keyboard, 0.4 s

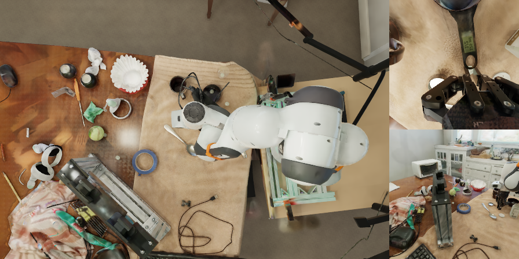R -5 1237 128, 0 100 0, 74 0 -68, 16. Camera 1252, -1 100 8, 100 1 0

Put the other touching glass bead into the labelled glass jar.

> d8 r77 s1 e2 x15
